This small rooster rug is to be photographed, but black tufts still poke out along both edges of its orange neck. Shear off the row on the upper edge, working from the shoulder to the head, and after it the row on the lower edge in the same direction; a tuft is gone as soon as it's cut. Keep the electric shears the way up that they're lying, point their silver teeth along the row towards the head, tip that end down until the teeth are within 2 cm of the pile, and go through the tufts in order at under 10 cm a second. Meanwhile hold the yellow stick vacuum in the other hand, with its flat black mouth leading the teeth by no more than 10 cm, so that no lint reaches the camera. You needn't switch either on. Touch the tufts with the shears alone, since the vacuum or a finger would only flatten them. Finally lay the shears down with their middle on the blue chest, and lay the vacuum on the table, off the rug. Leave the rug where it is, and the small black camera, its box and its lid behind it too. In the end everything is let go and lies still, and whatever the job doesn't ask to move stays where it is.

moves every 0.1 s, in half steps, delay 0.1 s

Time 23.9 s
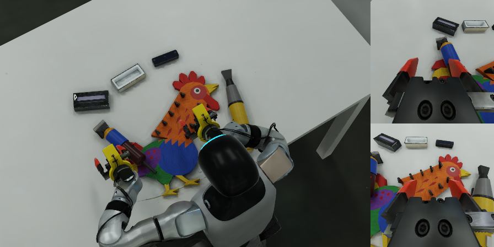C567 R514898426456555571585498553068e572891401 L450901396452556568582501557066e461859324

R563506516494512501500 L530502507500490500500
R579508521494516498500 L539504511498490499500
R552502513494510501500 L528502506497494500500e499532519
R553502509493512500500 L526504504497494500500e500536520
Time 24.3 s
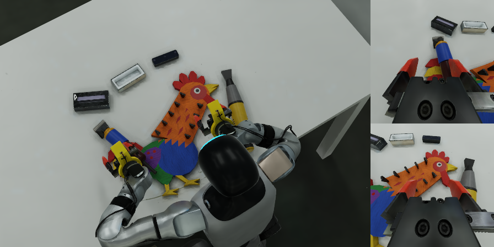C567 R526899430463557573589499546068e582890398 L455902397449557564578500562066e460864328

R564506507491514499500 L527500507500492503500
R577510509491518496500 L534496515502492504500
R556504509493514500500 L524498508499492504500
R545502506493512500500e541472488 L521500505498494503500
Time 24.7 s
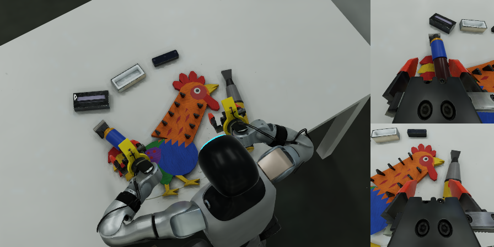C567 R537900431471562573593499537068e591887395 L459902399445557561574500567066e461870332

R544504505494510498500e540470490 L520500503499496502500
R542506503494510498500 L521500505500496503500
R533506502493508500500 L518500503
R528504503496506499500 L515500503500498503500
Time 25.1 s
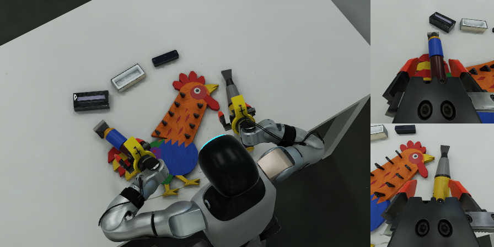C567 R544901432476564573595500532068e596883393 L462902400443557558572501570066e461873336

R525504503497506498500 L510500503
R522504501 L512500504
R522504501497504498500 L510498503499500502500
R522504501497504498500e520476497 L512498504
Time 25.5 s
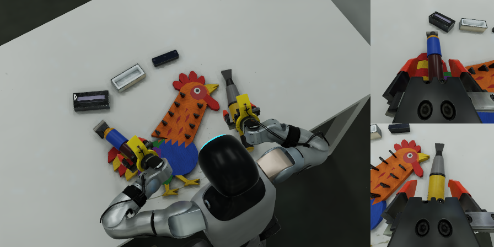C567 R547902432478565573596499529068e599881392 L464902400441557557571501571066e462875338

R520504503497504498500e518476499 L512500504500500500500
R516504499 L510502500
R508506496 L507502500
R506502499 L504500501
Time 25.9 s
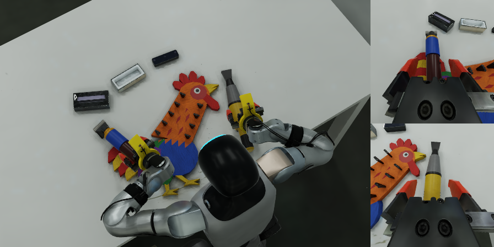C567 R549902433479566573596499528068e601879391 L464902401441558557570501571066e462875339

R506502499 L504500501
R506502499 L504500501
R506502499 L504500501
R504504498 L504498501
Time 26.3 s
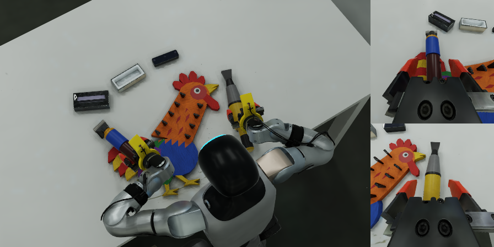C567 R550902433480566572596499528068e601879391 L465903401441557557570502571066e462875339

hold
hold
hold
hold
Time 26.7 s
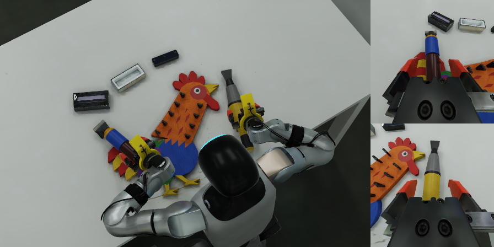C567 R550902432480566572596499528068e601879391 L465902401441557557571501571066e463876340

R500514500496506499500 L501514498498494499500
R497530500490510497500 L501528498495490496500
R497540500490512497500 L498536499494488495500
R500538500491510496500 L495532496494490495500
R502530501495508496500 L495528496495492496500
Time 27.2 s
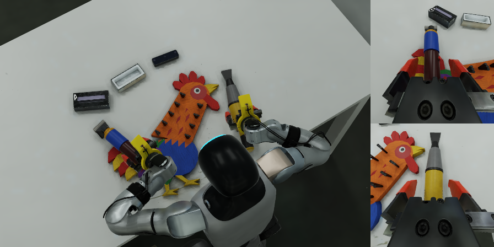C567 R549907432483571568597501523068e599882391 L466907401440560553567502574066e464878341

R500520503498504496500 L495520496497494498500
R500516503 L497518498
R499516502 L498518499
R499516502 L498520499
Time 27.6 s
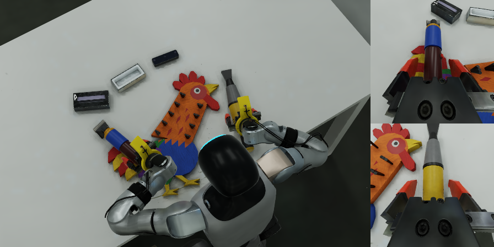C567 R549911432486572568598499521068e598884390 L465910400439562550565502576066e465880341

R500518500 L500520500
R500516500 L500518500
R500512500500502500460 L500510500501500498460
R499506502500502500460 L498506499500500500460
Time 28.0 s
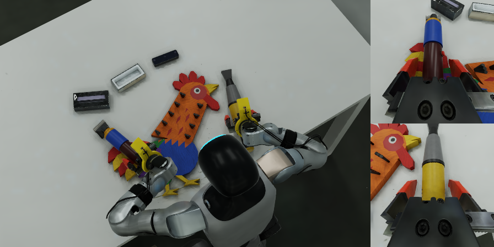C567 R549913432486572568598499521054e597885389 L465913400439562550565502576052e465881341

R500504500500500500460 L498504499500500500460
R498502499500500500460 L498502499500500500462
R498502499500500500460 L498502499500500500461
R498502499500500500460 L500502500500500500461
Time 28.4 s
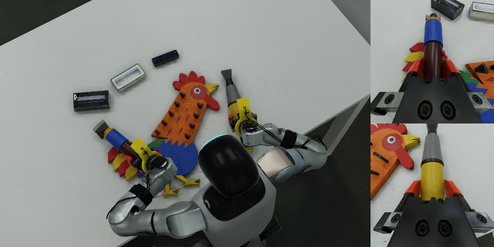C567 R549913432487572568598499520047e597885389 L465913400439561551565502576040e465881341

hold
hold
hold
hold
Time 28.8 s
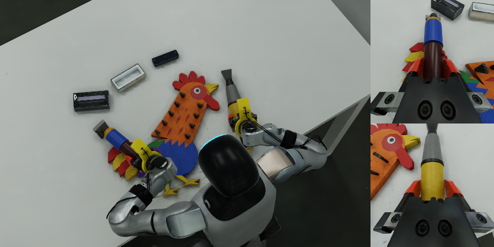C567 R549913432487572569598499520047e598883390 L465913400439561551565502576040e465880340

R498474499502488501490 L500482500500508500490
R496448499504476501490 L500464500502514501490
R487432501506468505490 L498450496498530499490
R478432503507466508490 L497440500500540497490
R476450502505468506490 L496446499498546496490
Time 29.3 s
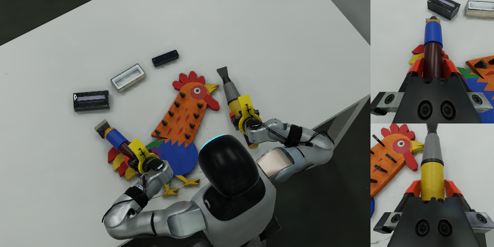C567 R549906432476571567593498536047e601877392 L463908398447563556575506565040e462874336

R475462504504472505490 L503458500498548493490
R475470504504474505490 L500462500496548492490
R475472507503474502490 L497460500498548493490
R477472508503474502490 L494460501498546493490
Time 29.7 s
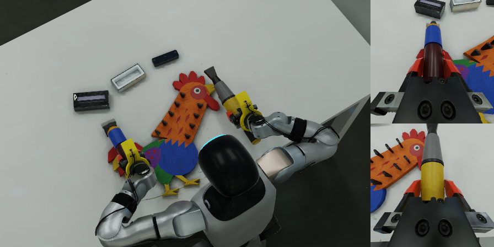C567 R545902432464570561586499552047e603872394 L463904396469569565592504539040e461861327

R477472508503474502490 L491460499496544495490
R476474505503472502490 L490458497494544495490
R475472504503470502490 L490456497493544500490
R474472501503466500490 L488456493492542501490
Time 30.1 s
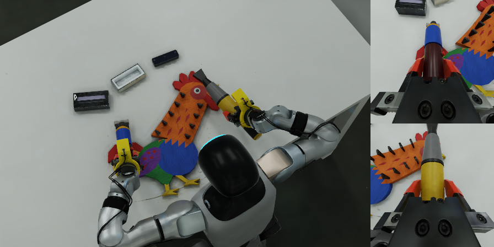C567 R541900431453571552574500567047e602868397 L463900393492576565599501511040e462853323

R476472499502466497490 L489458492490540503490
R474474496502462494490 L491458489486538505490
R473476493500460493490 L491458489485536507490
R475482487498458489490 L497460488482534507490
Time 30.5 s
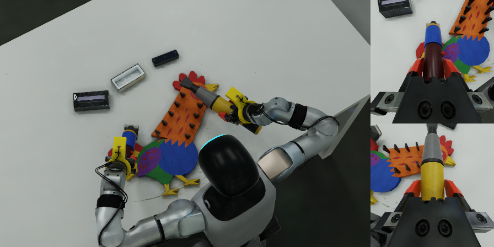C567 R535896429444574538555499583047e600864401 L463896390508583555599500484040e462851324

R479484485499460487490 L499464487481530509490
R479488482498460486490 L501466486483528510490
R481490481496460485490 L503468485483526510490
R489492492499476492490 L499478492489514509490
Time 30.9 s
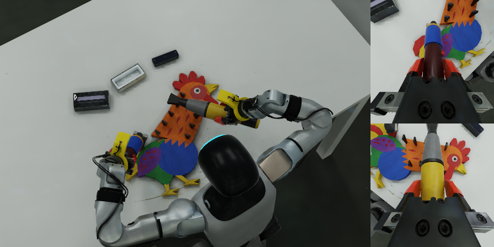C567 R531894425442579519529498596047e596861406 L464892386515590541594500465040e461850327

R492494494499478492490 L502480494490514507490
R488490493500478493490 L503480492490514507490
R482482494501476496490 L505478494491516509490
R490488500501486496490 L500486497496510505490
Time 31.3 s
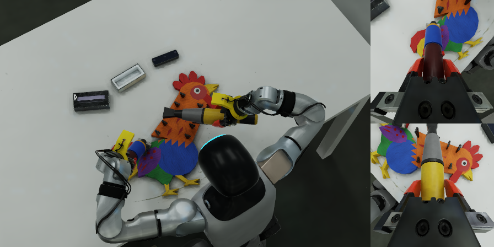C567 R529894422445583508514499599047e592860409 L465889383516594531590499457040e461849330

R492488501501488498490e491480509 L498486499496508505490
R487486501501486498490e490478507 L502484501496510505490
R484484498503482500490 L503480500495512506490
R482484497501482498490 L504484495494512505490
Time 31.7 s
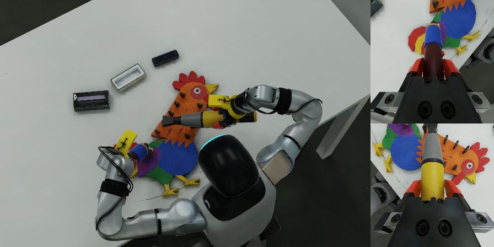C567 R528894420448585501503501600047e589858411 L466888382516596525587498451040e461847331

R486486502503488500490 L501486498496510505490
R491488509 L498488503499506504490
R493488510 L498490506
R492484511504502505490 L497490508506500502490
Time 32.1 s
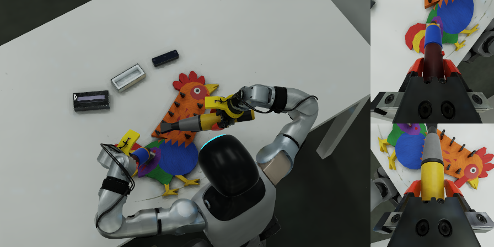C567 R527894419450587497497502600047e587857412 L467888381516597520585497448040e461846332

R492484511504502505490 L497488508506500502490
R490484510505502506490 L499488509506500502490
R492488507504500505490 L499490509
R494490505 L498494506
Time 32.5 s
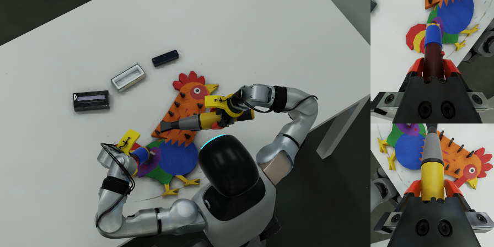C567 R526893419449586498498501600047e587857413 L466887381515597521585498447040e461846332

R496492505 L498496503
R499496504
hold
hold
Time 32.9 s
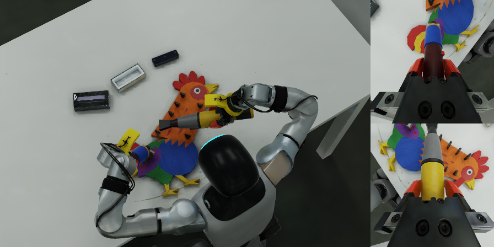C567 R526892420448586499498500600047e587857412 L466887382515596522585498448040e461847332

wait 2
R504506508 L502514511508500496490
R505512516502502501490 L505528521516500492490
R511516525 L513530529518500489490
R516516526500504500490 L520520537517502490490
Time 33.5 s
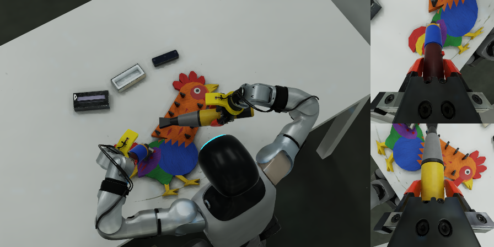C567 R527894422448585499499500600047e588856412 L466891384518595527586499449040e460849332

R519508529 L522506541512502494490
R518504526500504500490 L524502535505500496490
R518502526500504500490 L524500532
R519504524498504499490 L520498530
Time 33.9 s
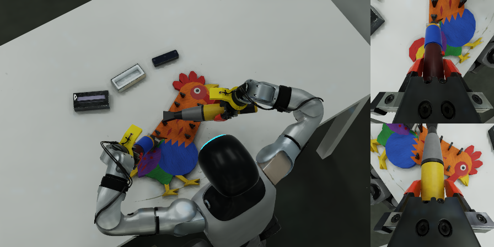C567 R530894427447585501501499600047e591855410 L470892391519593532586500448040e460851337

R521504525498504499490 L520498530
R521504525498506499490 L520498530
R521504525 L520498530
R521502525500506500490 L522496531
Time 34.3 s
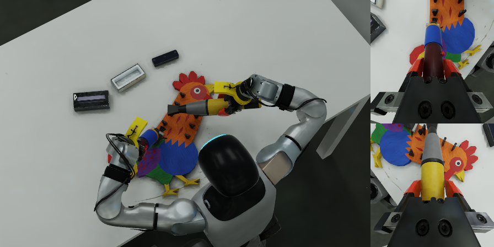C567 R533894432447585502504500600047e592854409 L473893397519593532586500448040e460852344

R522502528 L522496531
R522502528498506499490 L521496533
R522502528 L519496531e510488530
R523504527498506499490 L519496531e512484528
